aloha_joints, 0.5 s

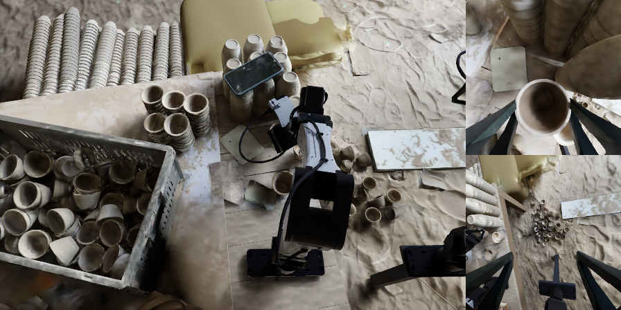R joints -8 84 101 -84 -13 -1, 306 -216 280, 40 17 -90, -5 -98 -21, 96. L joints -10 86 54 -33 -18 -37, 343 201 83, 45 23 -86, 50 -86 4, 68. Camera -140 333 914, 45 1 -89, -1 -100 -2
[-0.175, 1.495, 0.939, -0.575, -0.306, -0.644, 0.69, -0.142, 1.472, 1.766, -1.471, -0.228, -0.009, 0.98]

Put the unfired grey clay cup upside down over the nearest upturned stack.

[-0.044, 1.075, 0.833, -0.517, 0.147, -0.639, 0.66, -0.021, 1.719, 1.865, -1.424, -0.645, 0.472, 0.93]
